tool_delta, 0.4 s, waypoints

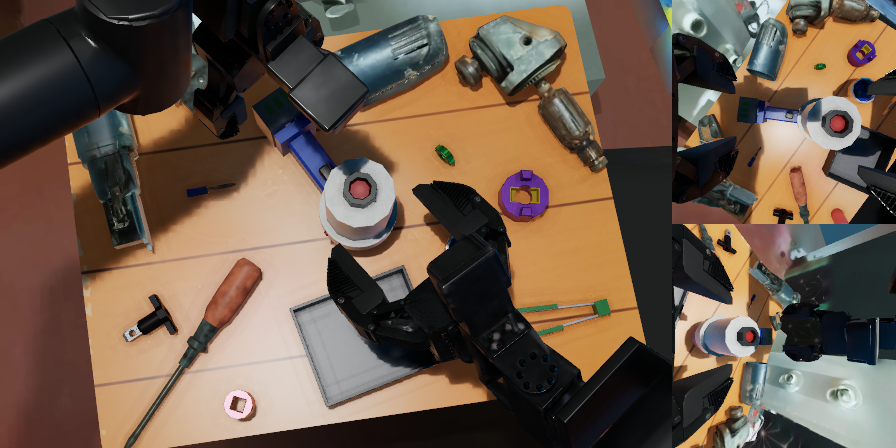R 32 874 183, -52 50 69, 80 0 60, 82. L -67 905 308, 5 100 -4, -70 1 -71, 63. Camera 1016, 0 98 19, 100 0 0

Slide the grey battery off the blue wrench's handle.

L499493515499493517499
